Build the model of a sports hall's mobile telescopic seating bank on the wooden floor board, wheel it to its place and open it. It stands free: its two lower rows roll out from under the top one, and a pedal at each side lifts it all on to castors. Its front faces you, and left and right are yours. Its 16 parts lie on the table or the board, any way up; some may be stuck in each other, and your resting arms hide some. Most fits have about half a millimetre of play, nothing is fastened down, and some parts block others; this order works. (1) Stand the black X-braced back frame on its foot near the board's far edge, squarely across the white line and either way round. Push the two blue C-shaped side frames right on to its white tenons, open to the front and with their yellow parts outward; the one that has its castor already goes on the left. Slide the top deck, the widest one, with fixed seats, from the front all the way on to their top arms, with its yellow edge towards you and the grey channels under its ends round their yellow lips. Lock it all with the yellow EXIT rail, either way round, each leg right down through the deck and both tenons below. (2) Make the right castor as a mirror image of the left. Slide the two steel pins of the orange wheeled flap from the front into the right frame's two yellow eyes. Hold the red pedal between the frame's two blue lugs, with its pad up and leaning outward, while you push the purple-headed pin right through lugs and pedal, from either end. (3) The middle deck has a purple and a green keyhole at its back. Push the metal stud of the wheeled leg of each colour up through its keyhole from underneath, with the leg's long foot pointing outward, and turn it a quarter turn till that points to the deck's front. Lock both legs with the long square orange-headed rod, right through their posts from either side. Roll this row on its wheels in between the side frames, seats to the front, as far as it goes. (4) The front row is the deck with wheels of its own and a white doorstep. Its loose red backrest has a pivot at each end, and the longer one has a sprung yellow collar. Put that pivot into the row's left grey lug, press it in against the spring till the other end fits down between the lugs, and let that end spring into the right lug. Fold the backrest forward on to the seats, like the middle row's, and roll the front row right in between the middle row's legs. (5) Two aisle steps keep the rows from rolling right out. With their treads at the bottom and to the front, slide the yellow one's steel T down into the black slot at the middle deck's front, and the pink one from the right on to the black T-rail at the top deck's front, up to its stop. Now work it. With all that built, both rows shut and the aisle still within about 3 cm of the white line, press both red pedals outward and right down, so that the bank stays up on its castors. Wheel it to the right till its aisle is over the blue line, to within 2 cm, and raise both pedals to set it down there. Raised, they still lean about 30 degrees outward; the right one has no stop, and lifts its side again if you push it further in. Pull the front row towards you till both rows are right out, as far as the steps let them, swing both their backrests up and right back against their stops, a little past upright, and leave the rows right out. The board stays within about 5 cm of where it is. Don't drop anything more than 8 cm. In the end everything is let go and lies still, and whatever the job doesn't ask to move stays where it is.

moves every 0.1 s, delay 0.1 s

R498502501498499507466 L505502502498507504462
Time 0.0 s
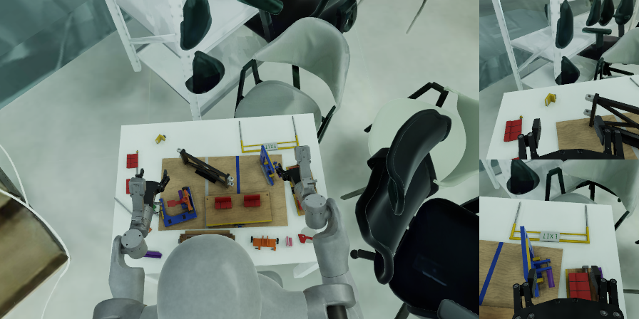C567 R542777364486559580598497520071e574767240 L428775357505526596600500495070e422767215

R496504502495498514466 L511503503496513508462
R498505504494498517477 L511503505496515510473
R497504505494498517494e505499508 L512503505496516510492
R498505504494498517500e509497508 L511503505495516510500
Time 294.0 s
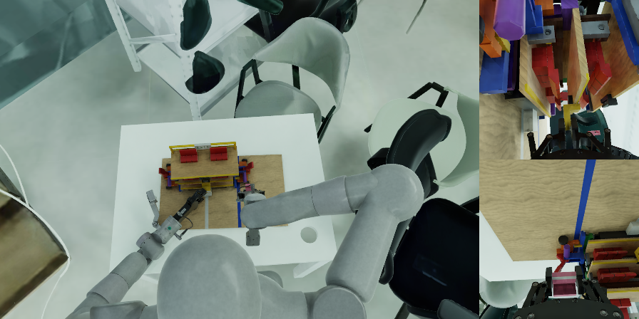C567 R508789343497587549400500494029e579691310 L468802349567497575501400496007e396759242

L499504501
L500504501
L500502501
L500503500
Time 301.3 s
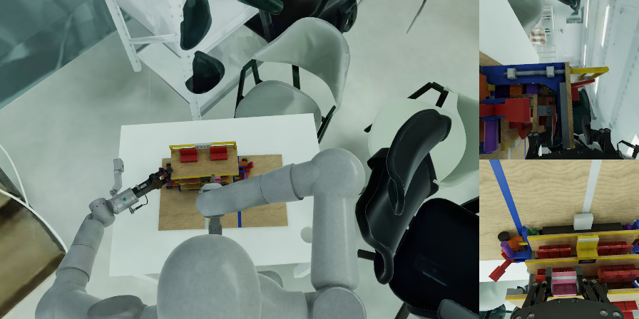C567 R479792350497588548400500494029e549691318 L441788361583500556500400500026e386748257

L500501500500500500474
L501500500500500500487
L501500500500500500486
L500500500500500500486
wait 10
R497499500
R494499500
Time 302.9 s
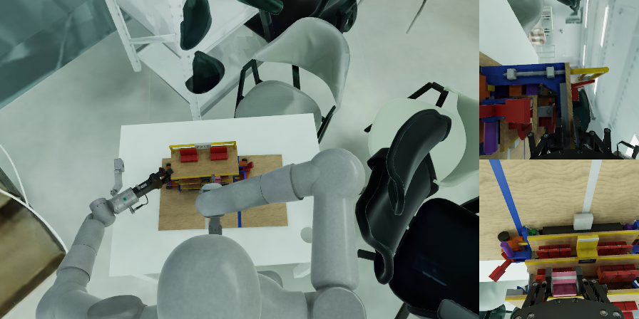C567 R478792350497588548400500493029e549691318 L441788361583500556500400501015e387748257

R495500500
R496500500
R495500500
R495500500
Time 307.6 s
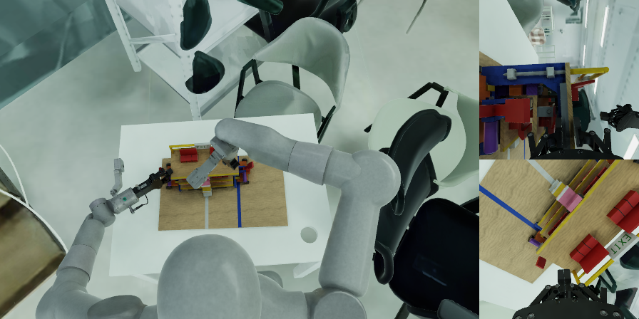C567 R488762359489599513432483571000e565681314 L441788361583500556500400501015e387748257

R519485515494518506500
R518492513493517507500
R517498512493517507500
R518512511492517507500
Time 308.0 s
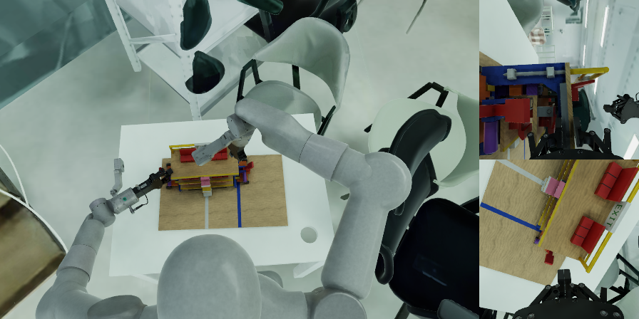C567 R495758365482598507453485587000e569681312 L441788361583500556500400501015e387748257

R517521510492517507500e509511500
R515531508493515506500e506514501
R514535508494512504500
R512538505494510504500
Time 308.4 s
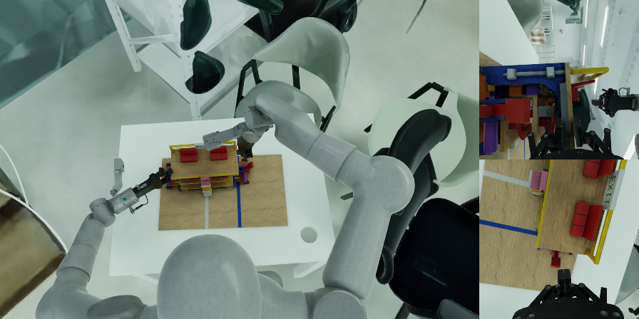C567 R499767368475597503471490595000e572685312 L441788361583500556500400501015e387748257

R509525502496506502500
R508525501496506503500
R508528504496508504500
R510533503495509503500
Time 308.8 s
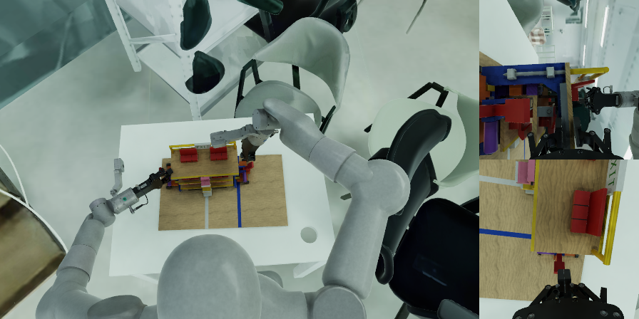C567 R502778370471596500481494598000e573692313 L441788361583500556500400501015e387748257

R507526502496507503500
R504521501498505502500
R502518501498503501500
R501515500498503501500
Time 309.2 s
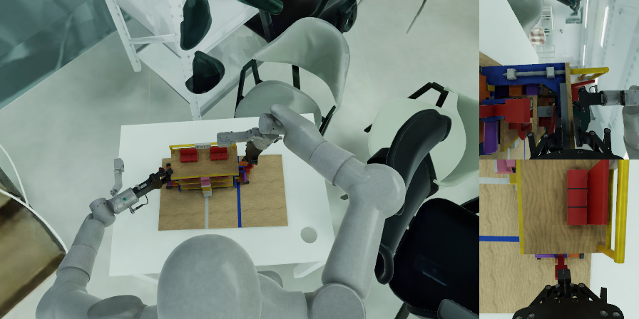C567 R504788372468595499490497599000e573698313 L441788361583500556500400501015e387748257

R499512500
R500509500499501501500
R500508500
R500508500499502501500
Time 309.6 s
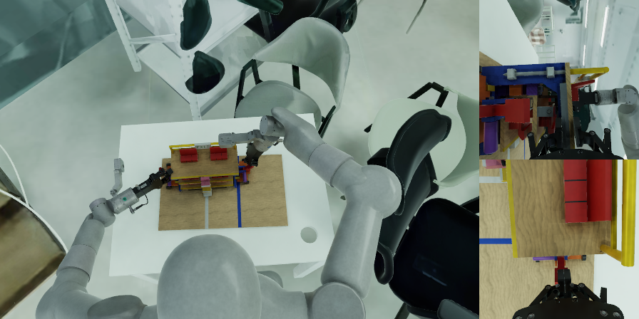C567 R505792372467594498492499600000e572702314 L441788361583500556500400501015e387748257

R499508500
R500507500
R499504499
R500502499
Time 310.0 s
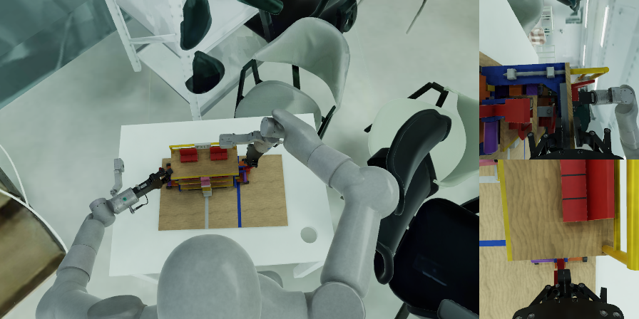C567 R504795372466594498493499600000e572703314 L441788361583500556500400501015e387748257

hold
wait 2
R498503500499501501500
R497507499
R496509499
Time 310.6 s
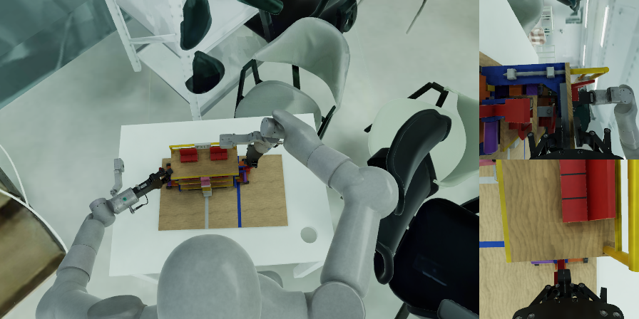C567 R504796372466594498494500600000e572704314 L441788361583500556500400501015e387748257

R495509498
R495509499
R496509498
R501506499
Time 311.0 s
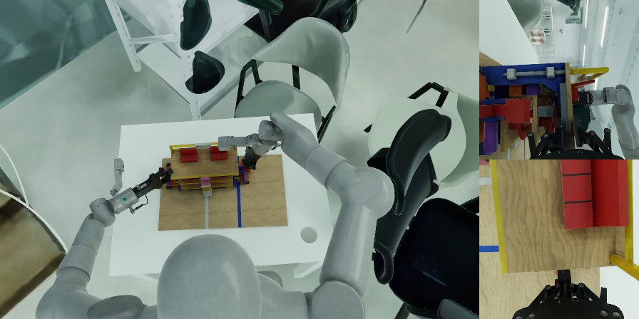C567 R503800372466594498494500600000e571706314 L441788361583500556500400501015e387748257

R506503499
R510501500
R512501500
R511500500
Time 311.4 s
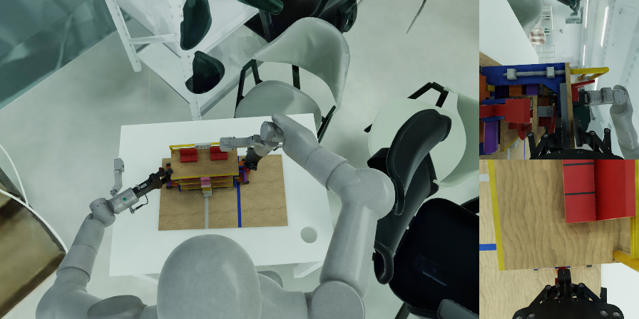C567 R505801372465594498494500600000e571706314 L441788361583500556500400501015e387748257

R511500500
R512500501
R513500501
R513502501
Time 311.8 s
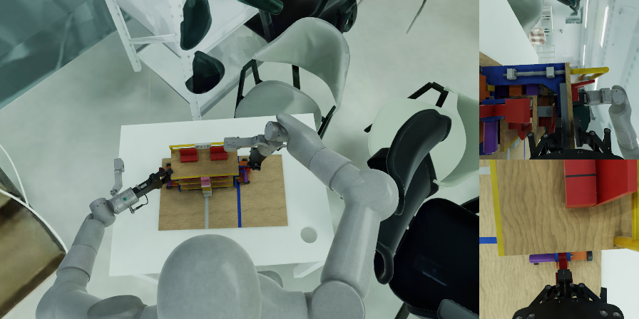C567 R507801372465593498494500600000e573706313 L441788361583500556500400501015e387748257

R514504501
R514507501
R514509501
R512511500
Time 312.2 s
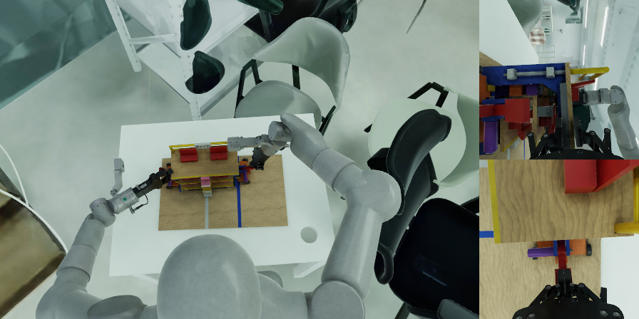C567 R510801372464593498493500600000e574706313 L441788361583500556500400501015e387748257

R510512500
R509513499
R507513499
R505513499
